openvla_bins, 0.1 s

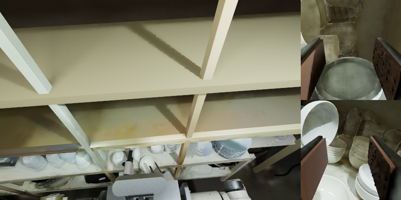R 22 455 1035, -47 -62 63, 82 -57 5, 37. L -144 404 1130, 4 -74 68, -7 -68 -73, 44. Camera 1289, -3 -66 -75

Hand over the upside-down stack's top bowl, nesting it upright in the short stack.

124 126 128 127 116 134 105 132 129 128 128 141 120 0
